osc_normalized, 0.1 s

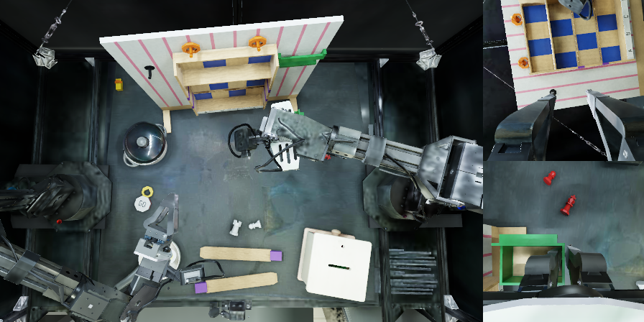R 134 -139 167, 0 -32 -95, -100 -8 3, 3. L 0 128 280, 92 -37 -13, -11 7 -99, 30. Camera 15 -2 855, 11 -1 -99, 0 -100 1

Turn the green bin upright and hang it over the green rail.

[0.023, -0.020, 0.055, 0.008, 0.003, 0.111, 1.00, 0.000, 0.000, 0.000, 0.000, 0.000, 0.000, -0.02]
